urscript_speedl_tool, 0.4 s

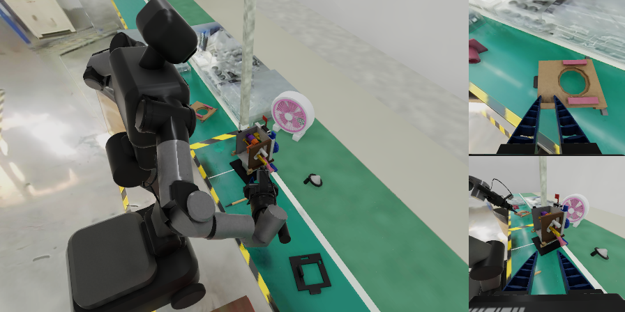R 106 884 716, -3 33 94, 100 -2 4, 40. L -242 1017 1316, 40 70 59, 83 -1 -55, 24. Camera 1081, 1 73 69, 100 -1 0

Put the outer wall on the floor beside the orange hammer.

speedl(in_tool([-0.001, 0.000, -0.001, 0.00, 0.00, 0.00]), a=5) # right
rq_move(155) # right
speedl(in_tool([0.049, 0.186, -0.103, -0.75, 0.36, 0.31]), a=5) # left
rq_move(255) # left
